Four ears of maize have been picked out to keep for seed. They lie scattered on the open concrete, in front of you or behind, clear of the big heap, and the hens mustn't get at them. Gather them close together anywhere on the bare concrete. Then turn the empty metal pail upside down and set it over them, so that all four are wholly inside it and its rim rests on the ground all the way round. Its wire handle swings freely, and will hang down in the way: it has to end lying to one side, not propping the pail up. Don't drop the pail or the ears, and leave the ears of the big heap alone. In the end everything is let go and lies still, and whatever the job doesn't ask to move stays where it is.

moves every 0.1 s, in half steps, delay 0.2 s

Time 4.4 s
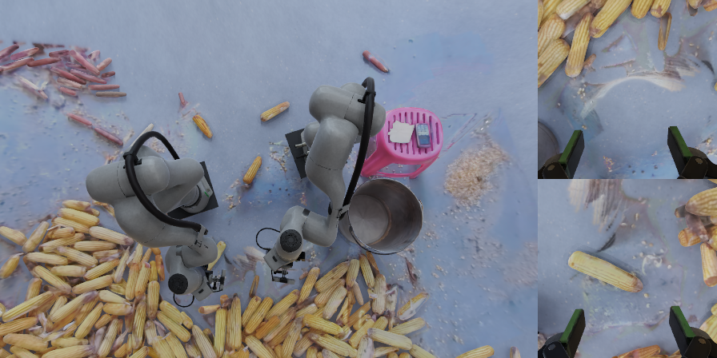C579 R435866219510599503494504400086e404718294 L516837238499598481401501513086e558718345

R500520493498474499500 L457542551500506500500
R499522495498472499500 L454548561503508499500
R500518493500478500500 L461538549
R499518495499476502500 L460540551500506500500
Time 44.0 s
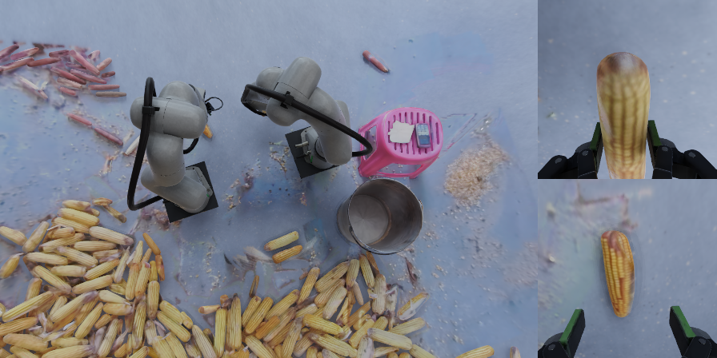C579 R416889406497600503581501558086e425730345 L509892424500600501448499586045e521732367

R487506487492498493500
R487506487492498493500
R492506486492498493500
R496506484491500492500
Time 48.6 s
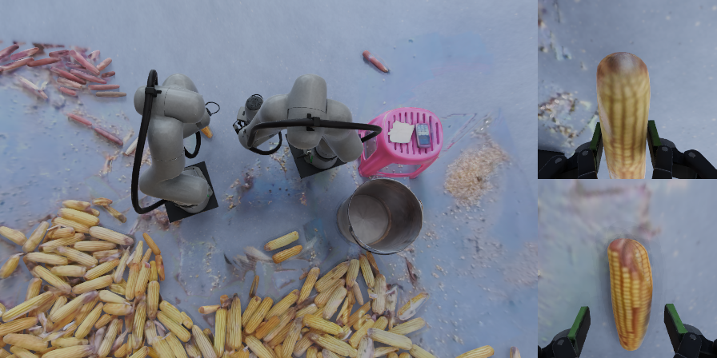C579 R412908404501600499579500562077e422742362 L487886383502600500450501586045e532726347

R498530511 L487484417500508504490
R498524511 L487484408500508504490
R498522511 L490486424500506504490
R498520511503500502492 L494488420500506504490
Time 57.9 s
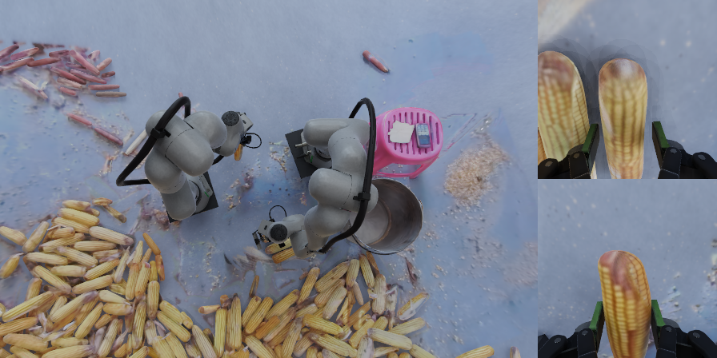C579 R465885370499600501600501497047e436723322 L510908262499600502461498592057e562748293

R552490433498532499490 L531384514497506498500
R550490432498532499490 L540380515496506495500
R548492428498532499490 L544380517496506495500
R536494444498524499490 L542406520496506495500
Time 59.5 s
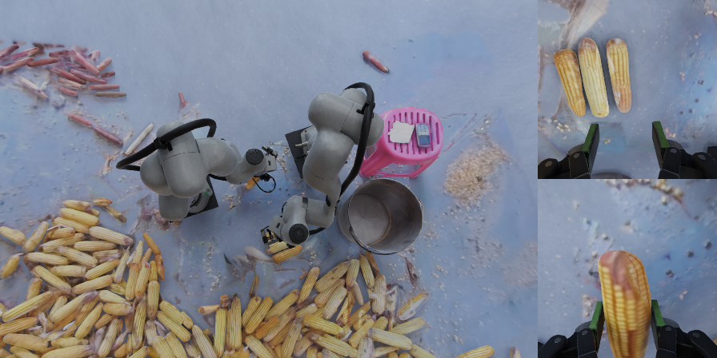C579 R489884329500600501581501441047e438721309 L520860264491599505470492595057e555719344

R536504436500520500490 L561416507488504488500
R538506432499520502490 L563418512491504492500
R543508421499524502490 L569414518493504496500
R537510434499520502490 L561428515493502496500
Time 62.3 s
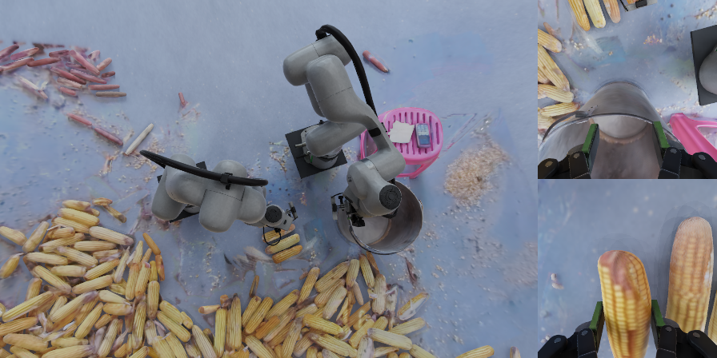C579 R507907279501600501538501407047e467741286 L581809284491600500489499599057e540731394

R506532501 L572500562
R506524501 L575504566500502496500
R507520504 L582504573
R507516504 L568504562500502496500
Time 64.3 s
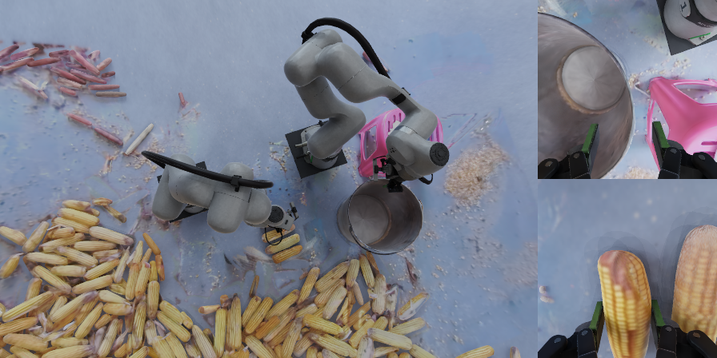C579 R508912279500600501539501408047e471746286 L616810314489599498497501600057e538735398

R498496499 L517508522
R498496499 L515508518
R498496499 L511508516
L512508514
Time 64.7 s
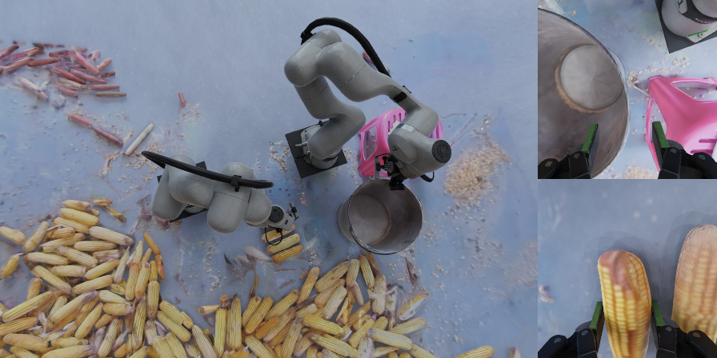C579 R508912279500600501539501408047e471746286 L617810315489599498498502600057e538735398

L512508514
L512508514
L509506512
L504506505
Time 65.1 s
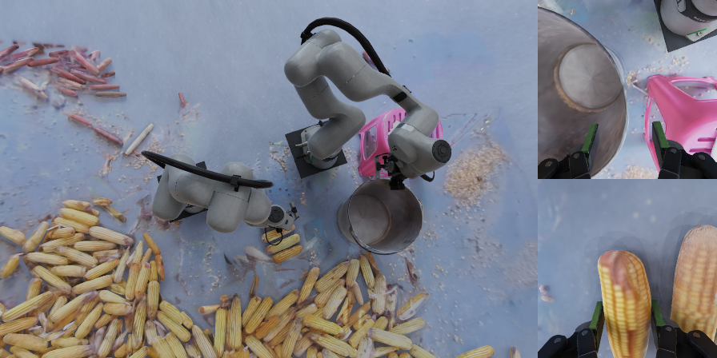C579 R508912279500600501539501408047e471745286 L618811316489599499498500600057e538735398

L502502501
hold
hold
hold
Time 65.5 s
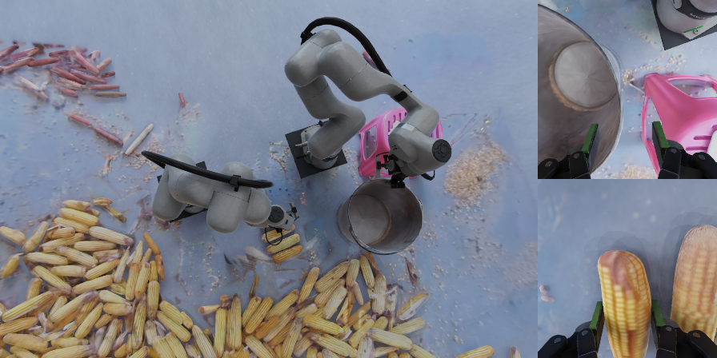C579 R508912279500600501539501408047e471745286 L619811317490599500498500600057e538735399

hold
hold
hold
hold
hold
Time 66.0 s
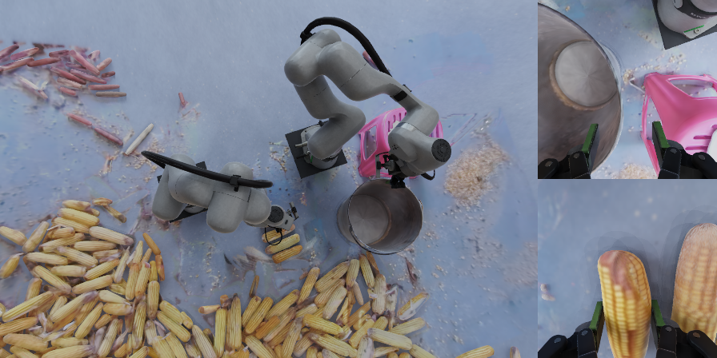C579 R508912279500600501539501408047e471745286 L619811317490600500497500600057e538735399

hold
R504500493 L499520497502502501484
R505500487 L499540497502502501484
R510500480 L501566498502502501487
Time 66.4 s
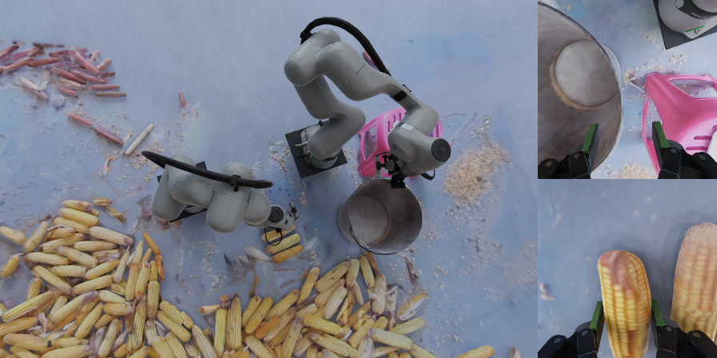C579 R508912279500600501539501408047e471745286 L619811317491600499497500600053e538735399

R513502475 L501584498
R517502475 L503594499
R518504478 L503596499
R515504486 L502584501
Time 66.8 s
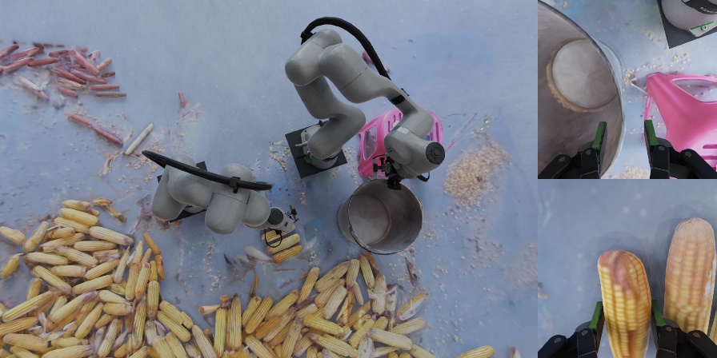C579 R508911276500600501538500407047e470745285 L619821316491600499498501600040e539734398

R514506488 L503572502
R514508492499496502514 L505558503
R512508496499496502512 L505552503e529478483
R512508496500496500512 L507534504e524484487
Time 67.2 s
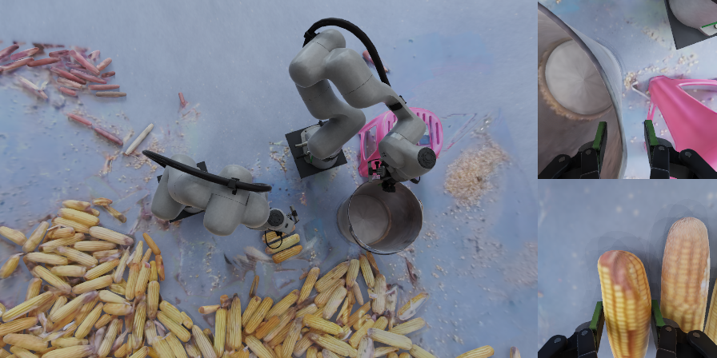C579 R508911275500600501538501407050e470745284 L618834316491600499498500600040e542732396

R513510494500498500506 L505522503
R510488495 L504510500
R510468495 L504504500
R510438495499500502527 L503502502
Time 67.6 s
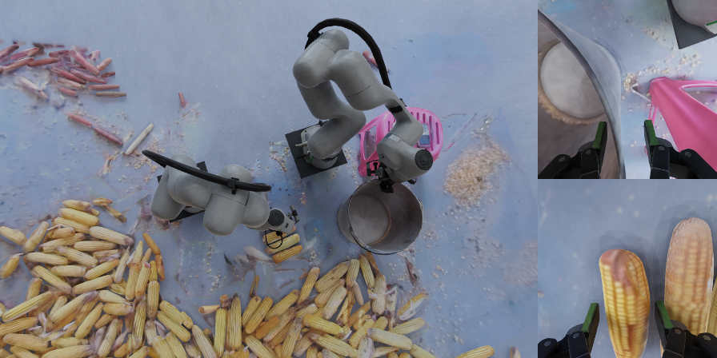C579 R509910275500600501538500407059e468743284 L618837316491600499498500600040e544731396

R505414499500504500527 L503502502
R501402503500506500524 L503502502
R491396499502514501515 L504502500502500501460
R484396492502520501506 L504500500500500500460
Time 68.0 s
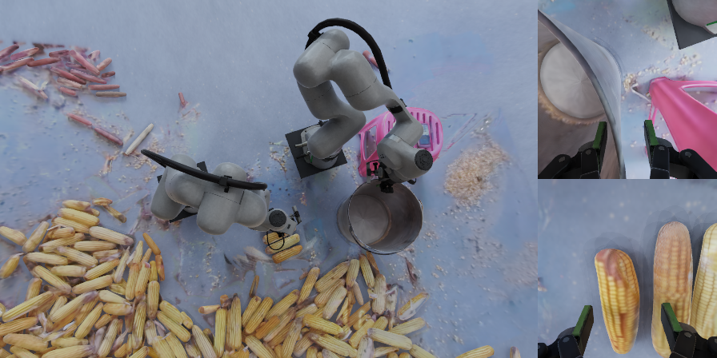C579 R511900273500600500537500407083e461736285 L618837316490600500498500600038e544730395

R482396487502526501500 L504498500500500500464
R485420491502522501500 L504496500500500500474
R479428480502522501500 L503496499500500500484
R475434471502524501500 L500498504502500501494
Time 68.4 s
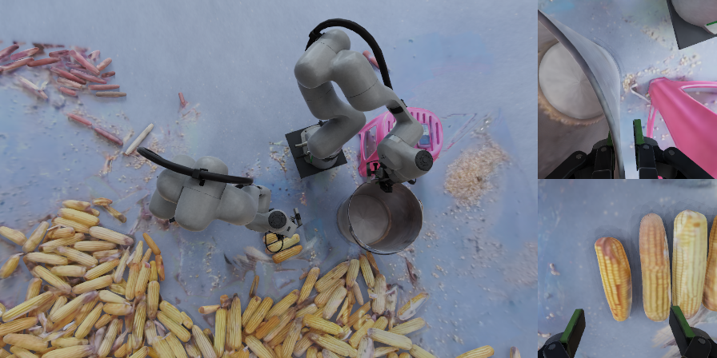C579 R509887270500600500529500404085e450728287 L619838316491600499498500600007e545730395

R472434457502526501500 L499500506503500502495
R478446466503522499500 L499498506503500502495
R476448458503520499500 L499498506503500502495
R474450454503520499500 L497498505
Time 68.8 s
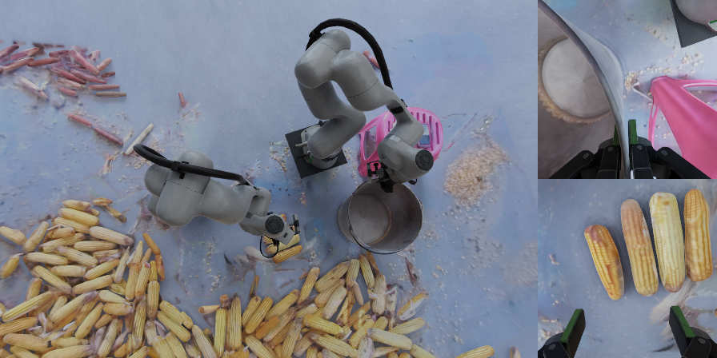C579 R505877263500600500516500401085e439723291 L619837316491600499498501600006e545730395

R469450442503520499500 L497500505
R476458451503516499500 L497500505
R475456448503518499500 L497500505e503502507
R475454445503518499500 L497498505e505504508
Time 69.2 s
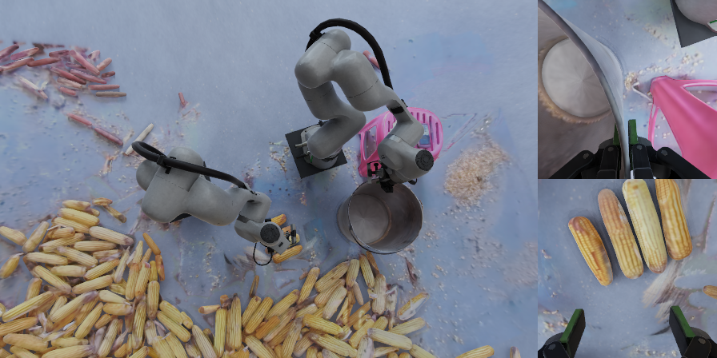C579 R501871255500600500507500400085e432720292 L619837316491600499498501600006e545730395

R473450440503520499500 L497498505
R481458449501516498500 L496500507
R484456446501518498500 L497500505
R484454441503518499500 L496500502
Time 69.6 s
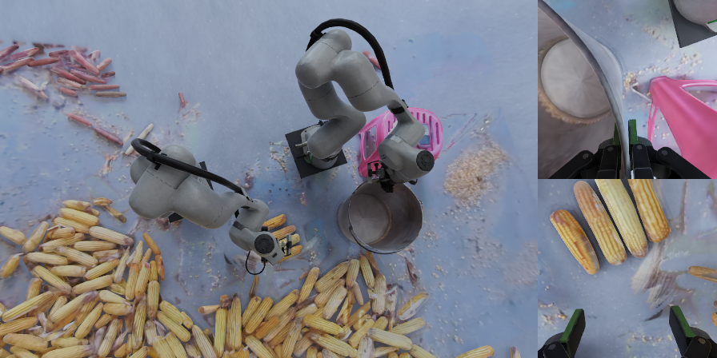C579 R495863246499600499497499400085e425718294 L619837316490600500498499600006e546730395

R480450432503520499500
R488458442503518499500
R487456441501518498500
R483454439503518499500
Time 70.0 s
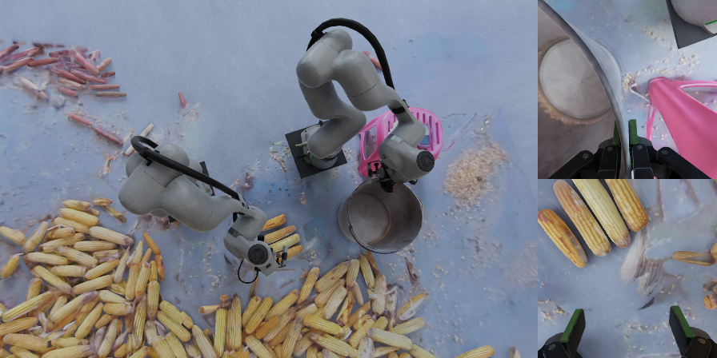C579 R490858238500600500488500401085e421718296 L619837316490599501498499600006e546730395

R478450431503520499500
R484456441503518499500
R480456439501518498500
R479454438500520500500
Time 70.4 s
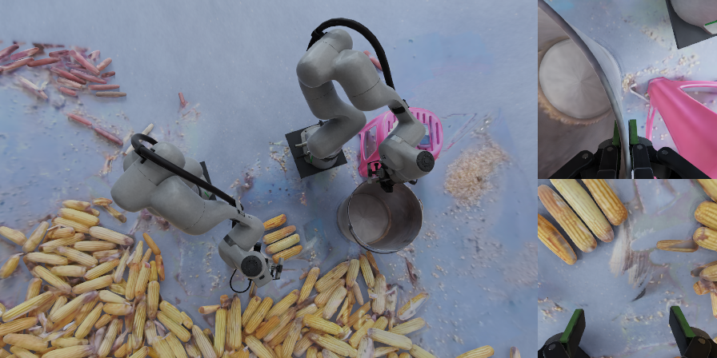C579 R485850228500600500477500403085e416717297 L619837317490599501498499600006e546730395

R472450430502522501500
R479458441502518501500
R476456439500520500500
R473456437499520502500
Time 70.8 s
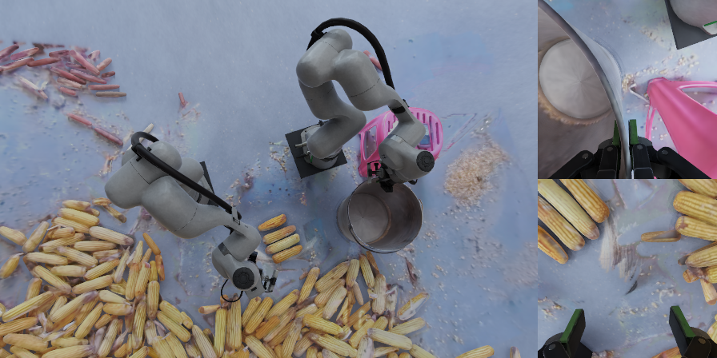C579 R480844220501600501468501405085e413717298 L619837317490599501497499600006e546730395

R465452430501524503500 Le503506511
R472458441501520503500 Le503506511
R469458439501522503500
R465456437498522503500
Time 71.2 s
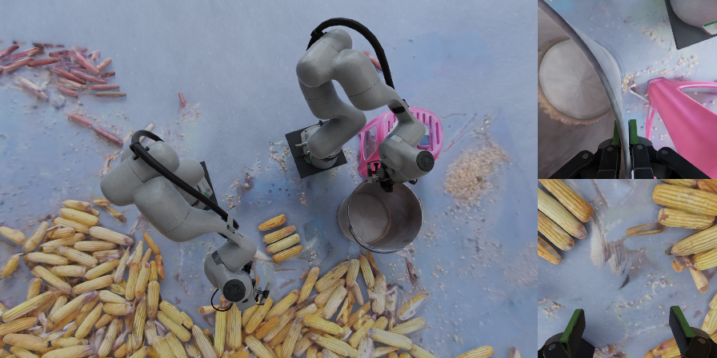C579 R473837212502600501459501409085e411717299 L619837317490599501498499600006e546730396

R457452432498524503500
R465460442498520503500
R462458442501520503500
R461458441501522503500
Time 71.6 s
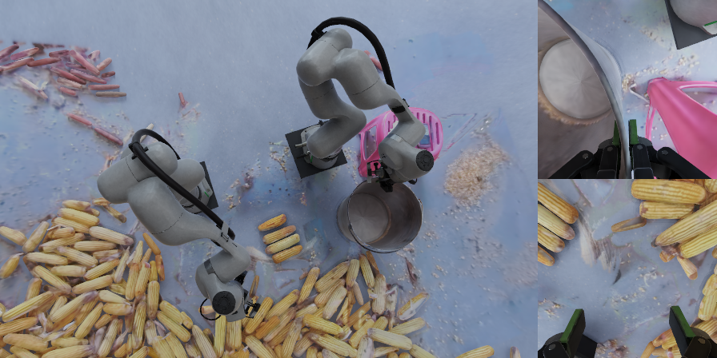C579 R466831205502600500450501413085e410717299 L619837317490599501498499600006e546730397

R453454434501524503500
R462462442500522504500
R460460443500522504500
R455460443500522504500
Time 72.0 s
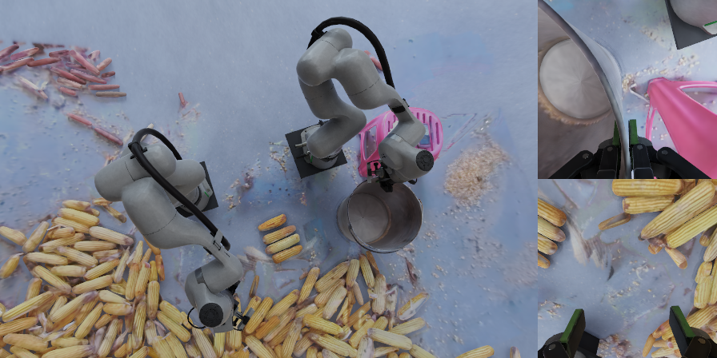C579 R459825198502600501441502419085e408717299 L619837317490599501498499600006e546731397

R448456439500524504500
R457464447500520504500
R453462446500522504500
R450462447500522504500 Le507502509
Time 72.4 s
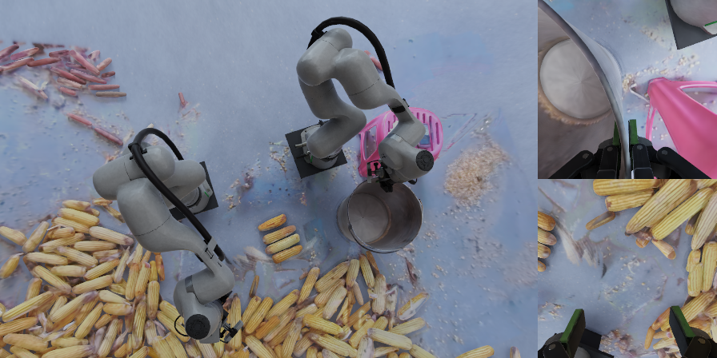C579 R451820193502600500434502425085e408717299 L619837317490599501498499600006e546731397

R442458442500524504500 Le507504509
R454466449500520504500
R450466447501522505500
R448466448501522505500
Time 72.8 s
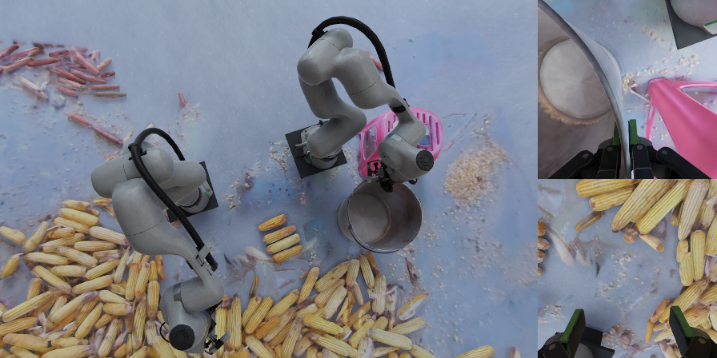C579 R441813187502600500426502433085e407717299 L619837317490599500498499600006e547731398

R439462442501524505500
R450472447501520505500
R447472445501520505500
R442472444501522505500
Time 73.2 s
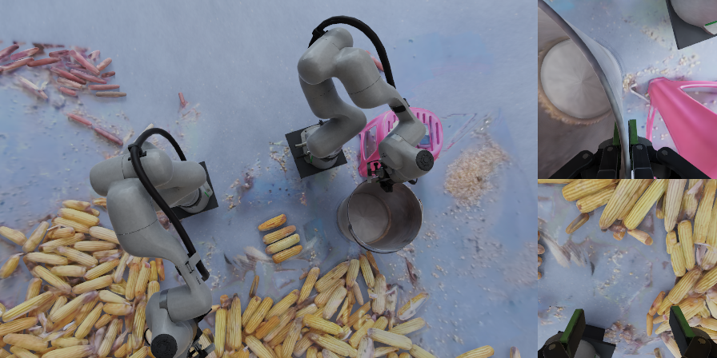C579 R432808183503600500420502440085e406717299 L619837317490600500498499600006e547731398

R436470440503524507500
R449476446503520507500
R452478448503520507500
R459482452501518505500
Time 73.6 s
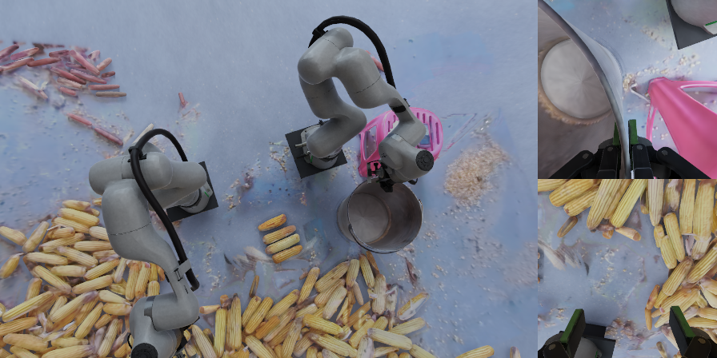C579 R421802179503600499414502448085e405717298 L619837316490600500498499600006e547731398

R462484454501516505500
R466486456501514505500 Le508502507
R474490459502512504500 Le507502509
R485494463504510505500
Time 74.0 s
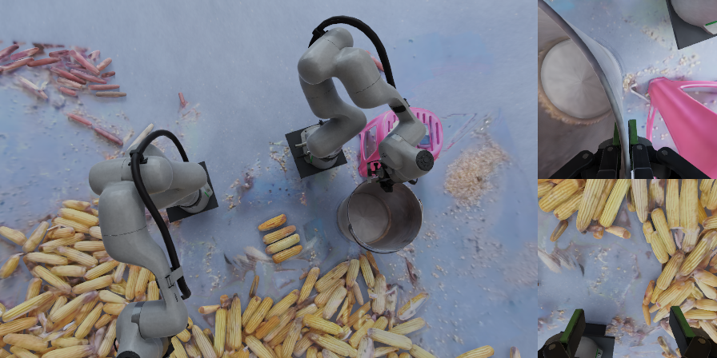C579 R414799176502600499411502454085e406717296 L619837316490600500498499600006e548731398

R491496464504510505500
R493498465502508504500
R493498465502508504500
R493498465502508504500
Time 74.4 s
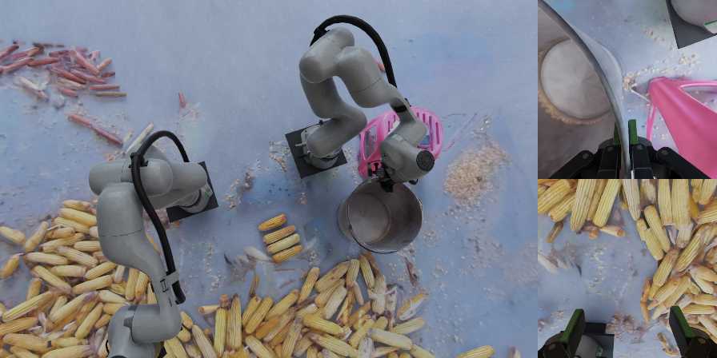C579 R411797175502600499410501457085e406717295 L619837316490600500498499600006e548731399

R495498466502508504500
R496500467502508504500
R502502469502506504500
R506504471
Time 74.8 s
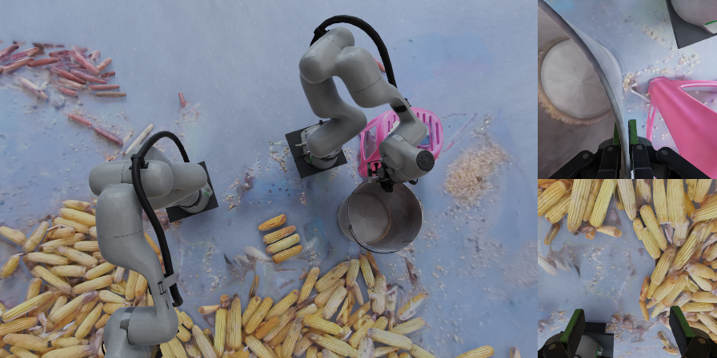C579 R408796174501600499409501459085e406717294 L619837316490600500498499600006e548731399

R509504473
R509506473
R509506473
R510506476
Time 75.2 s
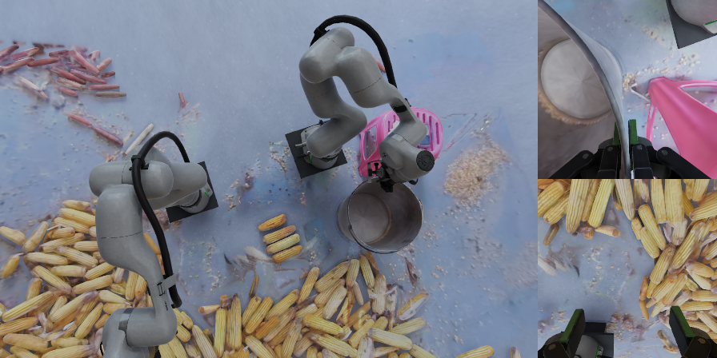C579 R408796173501600500408501460085e406718293 L619837316490600500498499600006e548731399

R511506481
R512504488
R509500496
R506498501
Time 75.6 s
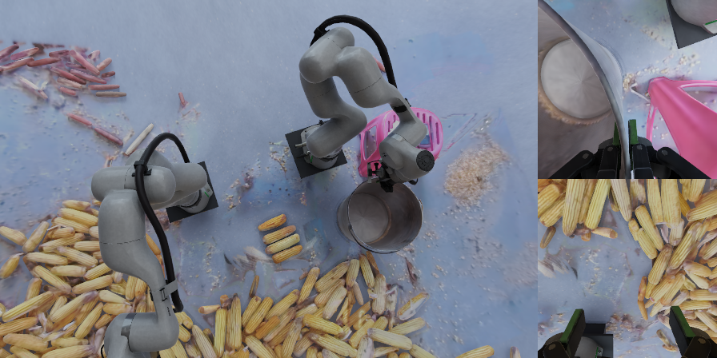C579 R408797170499600501408499461085e408718290 L619837316490600500498499600006e548731399

R501496505
R500496507
R500498507
R500498507
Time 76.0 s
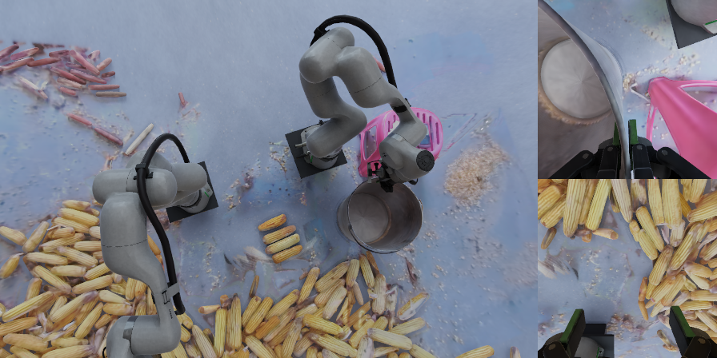C579 R409797169499600501408500461085e408718289 L619837316490600500498499600006e548731399

R500498507
R500498507
R499500506
R500502504
R500504504
R501506503
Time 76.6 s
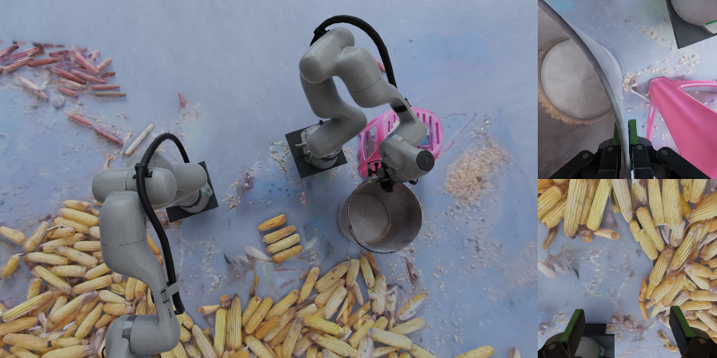C579 R409796170500600501408500461085e408718290 L619837316490600500498499600006e548731399

R500504500
hold
hold
hold
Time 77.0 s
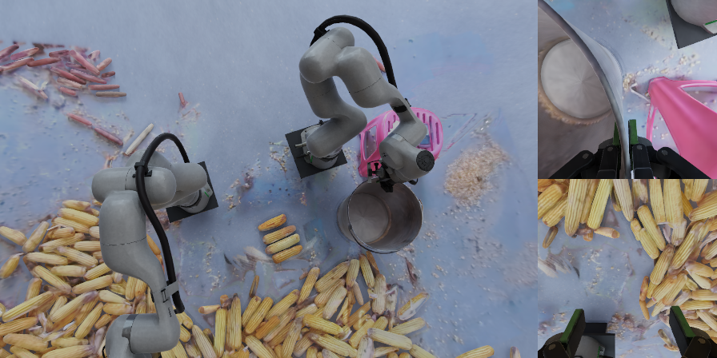C579 R409797171500600501408500461085e408718290 L619837316490600500498499600006e549731399

hold
L499488490503500499495
L499474478507500500495
L500458465512500500495
L501444456516500500495
L503434453520500502495
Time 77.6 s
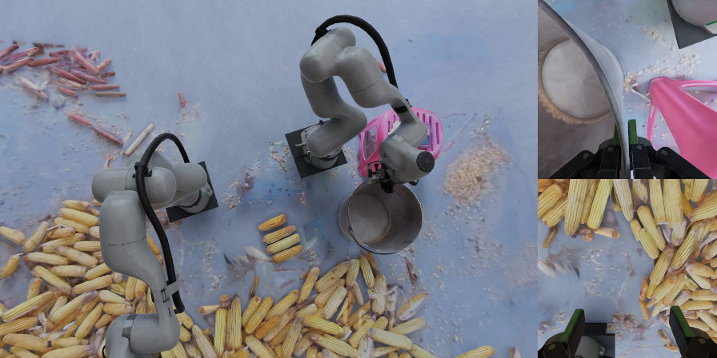C579 R409797170500600501408500461085e408718290 L619835314491600502498498600005e551730398

L504428454521500503495
L505418452519496504495
L504410451517492503495
L499388443516484505495
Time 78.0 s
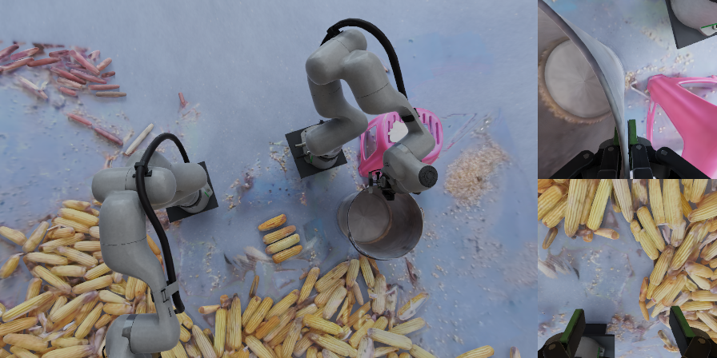C579 R409797170500600500408500461085e408718290 L618829308491599511498488599005e556726392

L494368436513478505495
L485352424513472505495
L476340411513468505495
L484368418502476504495
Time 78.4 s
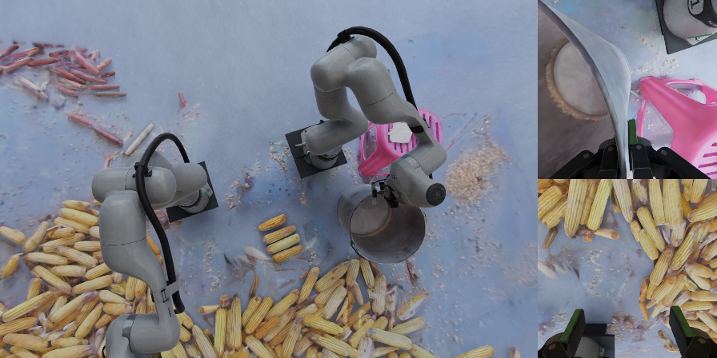C579 R409797170500600500408500461085e408718290 L616817302489597523489476596005e560722384

L472376411500472504495
L460384411499466506495
L444392415498458508495
L436400417497456510495
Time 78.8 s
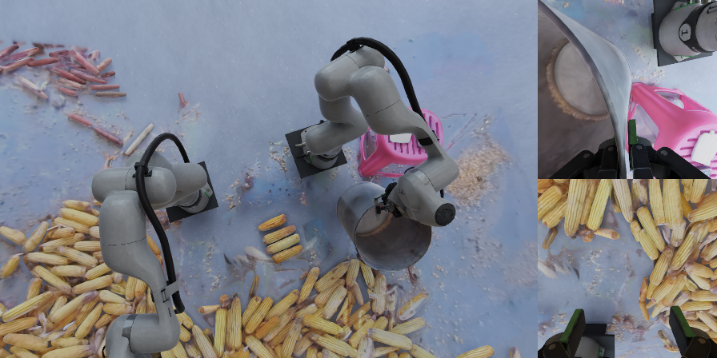C579 R409797170500600500408500461085e408718290 L612805292485595528475469592005e562719375

L450414432493466508495
L448424436493466508495
L442428437493462508495
L443432443493464508495
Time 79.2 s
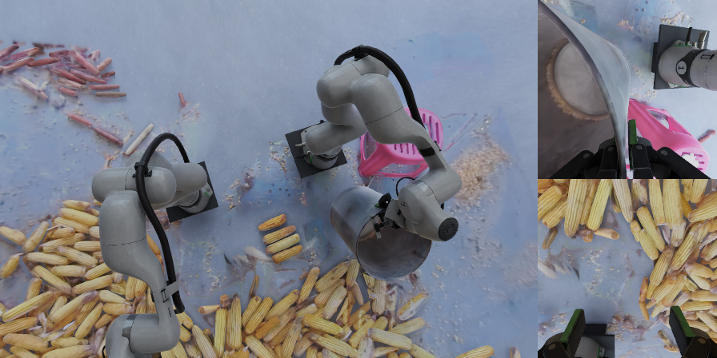C579 R409797170500600500408500461085e408718290 L602799282476593528457465583005e564718368

L436432440493464508495
L430432437493462508495
L437434441491466507495
L432432438490464508495
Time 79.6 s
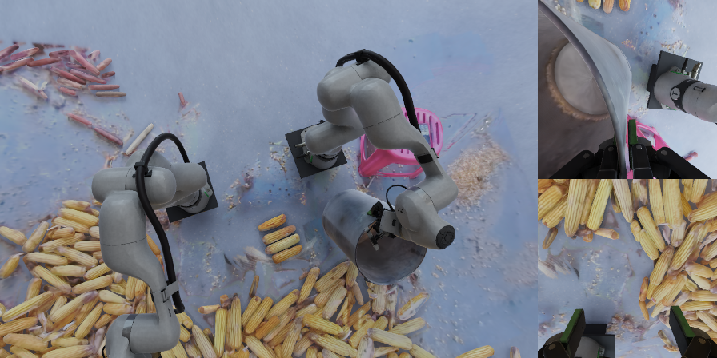C579 R409797170500600500408500461085e408718290 L593797276471592525444462574005e564717366

L430432435490460508495
L439434438490464508495
L436434431490462505495
L434436428490460505495
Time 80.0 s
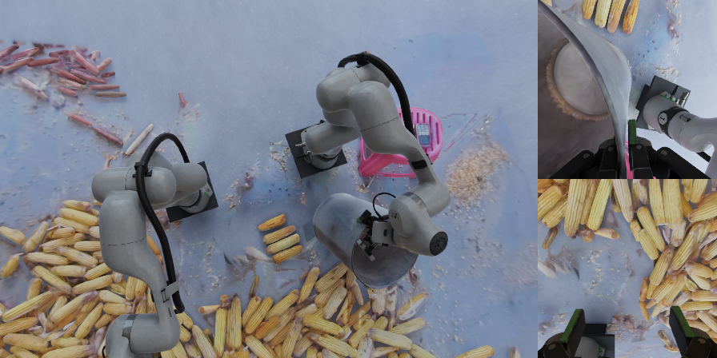C579 R409797170500600500408500461085e408718290 L581795269464591522432458560005e564717364

L442436430490462505495
L436436429489460507495
L432434427489458507495
L440436433489462507495
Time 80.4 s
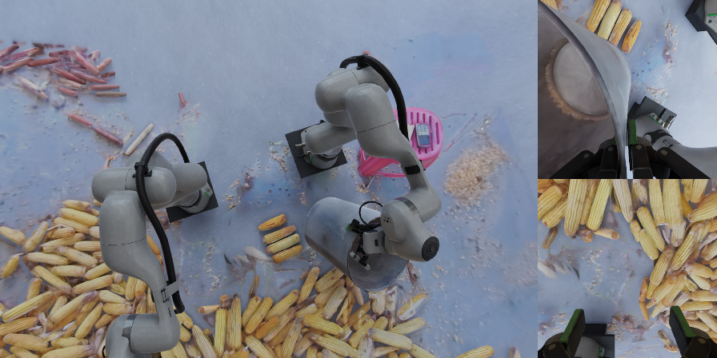C579 R409797170500600500408500461085e408718290 L573794262461590518424457548005e563717363

L433434432489460507495
L429434432489458507495
L438434437489462507495
L430436437488462512495e493502519
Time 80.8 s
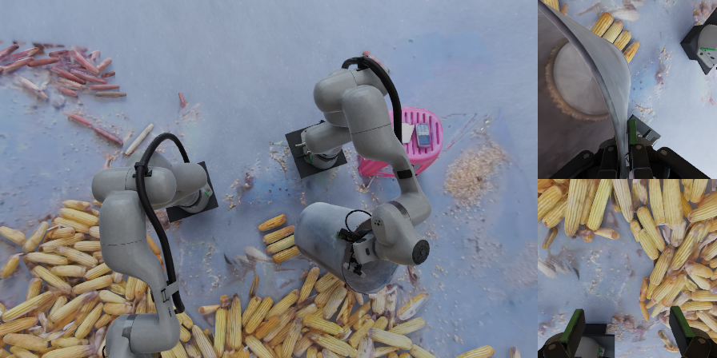C579 R409797170500600500408500461085e408718290 L561792255457589512416455531005e562717362

L425436439487462513495
L428438441487464513495
L423438442487468518495
L419440444485470521495
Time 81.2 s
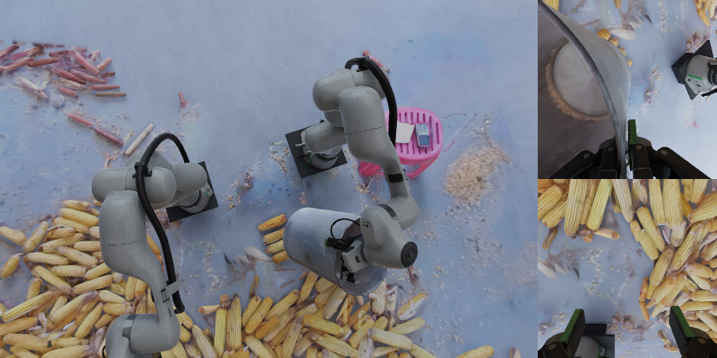C579 R409797170500600500408500461085e408718290 L550791248453588506414453517005e562717362

L414442446485472526495
L434444454485476521495
L433444455485478521495
L431442456484476523495
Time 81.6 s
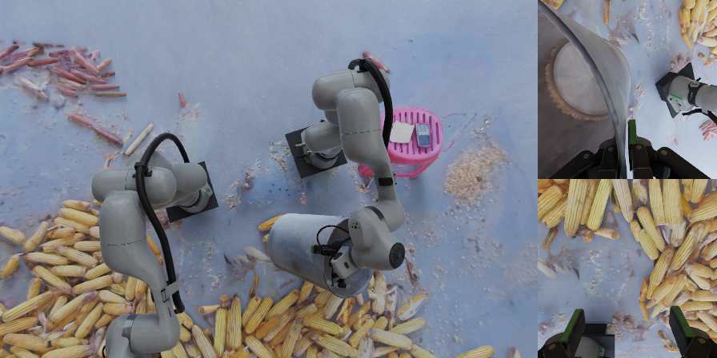C579 R409797170500600500408500461085e408718290 L537791244446584501416446509005e561717361

L419440452483474525495
L435438456482476522495
L430438458484476523495
L428438457483474525495
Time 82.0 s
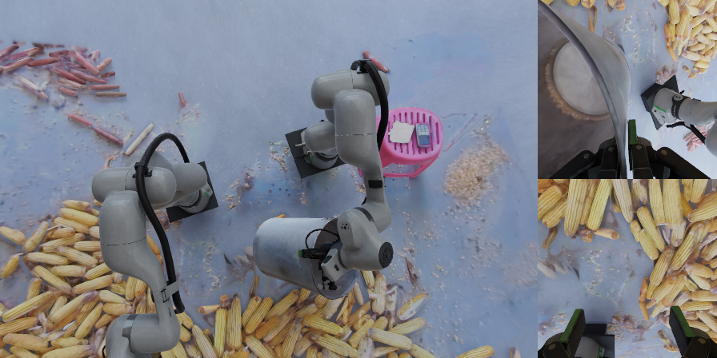C579 R409797170500600500408500461085e408718290 L526791240440580497420440503005e561717361

L421436453484472527495
L438436456484476523495
L436434455484476523495
L433434453485474526495
